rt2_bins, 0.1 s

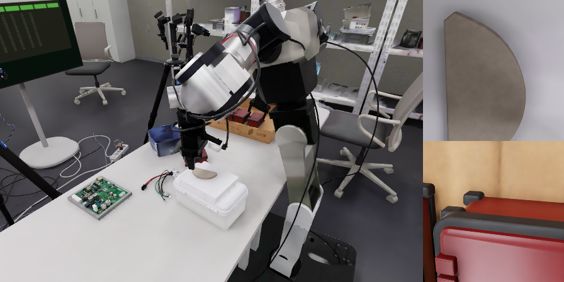R 200 -387 65, 27 0 -96, -96 -2 -27, 87. L 120 333 204, -7 -1 -100, -25 97 1, 67. Camera -332 924 745, 46 -71 -53, -84 -54 0

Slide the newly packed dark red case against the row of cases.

0 132 128 128 128 128 128 1 128 128 128 128 128 128 61
